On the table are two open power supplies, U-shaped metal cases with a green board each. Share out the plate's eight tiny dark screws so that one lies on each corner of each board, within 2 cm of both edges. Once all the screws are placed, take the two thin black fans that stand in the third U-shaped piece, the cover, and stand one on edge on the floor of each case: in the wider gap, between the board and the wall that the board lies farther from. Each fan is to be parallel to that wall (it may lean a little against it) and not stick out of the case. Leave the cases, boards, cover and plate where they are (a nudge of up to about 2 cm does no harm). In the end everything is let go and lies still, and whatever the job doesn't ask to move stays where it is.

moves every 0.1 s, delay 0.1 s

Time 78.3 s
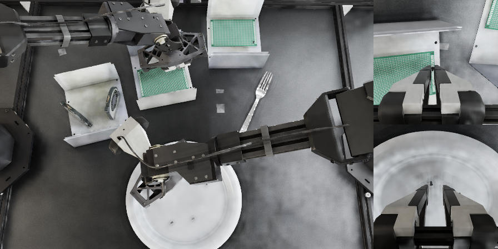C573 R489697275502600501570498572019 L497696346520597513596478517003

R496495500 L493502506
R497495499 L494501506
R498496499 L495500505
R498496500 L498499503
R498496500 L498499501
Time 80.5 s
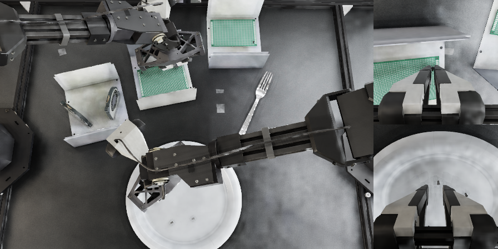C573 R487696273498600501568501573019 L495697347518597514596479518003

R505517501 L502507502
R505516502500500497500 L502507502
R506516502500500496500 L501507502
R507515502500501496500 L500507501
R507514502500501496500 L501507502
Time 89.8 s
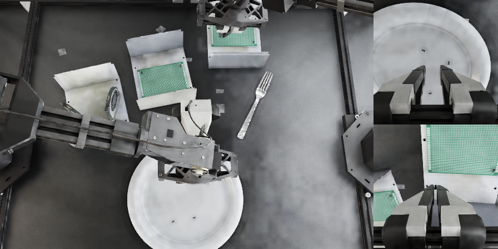C573 R521687362488599508599512502003 L505688277498600501600501505019

R491505508502500504498 L512508489
R493508506502500503498 L511509489
R495509505 L509508488
R496506505 L507505489
R496504503 L504505491
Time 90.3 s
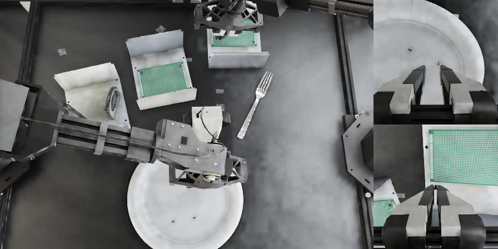C573 R520693363486599509599513502003 L510692275498600501600502505019

R496502504 L503504492
R496504503 L503505491
R496503503 L504505492
R496503503 L503504492
R496499503 L502501492
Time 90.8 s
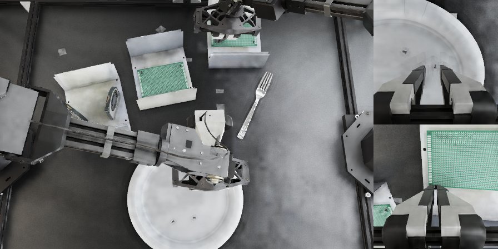C573 R519696363486599509599513502003 L511696275498600501600502504019

R496497503 L501499493
R496496503 L500498493
R497495504 L501497493
R496495504 L500498492
R497495503 L500498493
R497495503 L500498493
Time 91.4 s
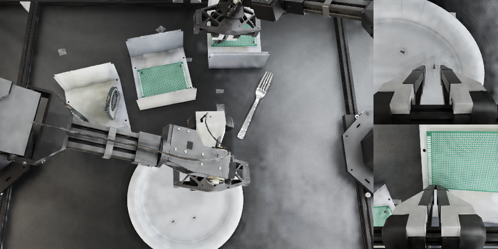C573 R519697363486599509599514502003 L512696274498600501600502504019

R498496502 L500498495
R497496502 L501498499
R498497502
R498496502 L501498500
R498496502
R498496502
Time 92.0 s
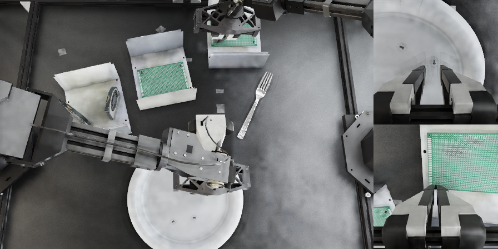C573 R519697364486598510599514502003 L512696273498600500600502503019

R499498500
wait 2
R499504499 L501502501
R499507499 L501505501
R499509500 L501507501
R500508498 L500510501
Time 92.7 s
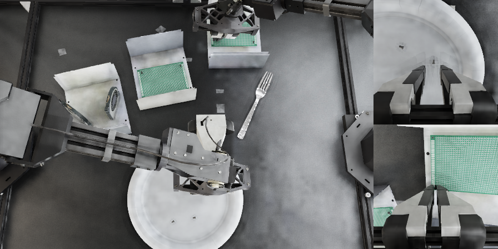C573 R518696365484598511599516502003 L512696273499600500600501504019

R501509497 L500512501
R502508498 L499513501
R502509497 L498513501
R502509497 L498510502
R502509497 L497508502
